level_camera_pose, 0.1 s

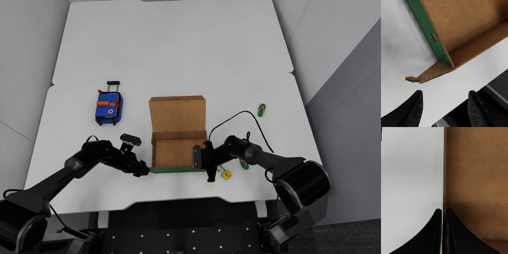R 26 868 261, -50 87 -2, -4 0 100, 2. L -181 829 240, 37 93 2, 84 -33 -42, 45. Camera 939, 0 90 44, 100 1 0
R507717315450587498496500600002 L455707310537593502584467458045

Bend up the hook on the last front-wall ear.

R508720315452588498497500600000 L453706309535594502591466478045
